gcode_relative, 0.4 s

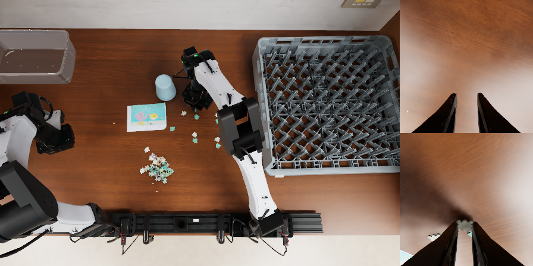R 402 -42 17, -18 8 -98, -48 -88 1, 17. L 245 378 71, 0 1 -100, 35 -94 -1, 24. Camera 32 -45 885, 30 -1 -95, 0 -100 1

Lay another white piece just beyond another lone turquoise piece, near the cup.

T1 G91 G1 X1.7 Y0.8 Z1.4 A0.0 B-0.5 C0.0 S32.3
T2 G91 G1 X0.0 Y0.0 Z0.0 A0.0 B0.0 C0.0 S23.4
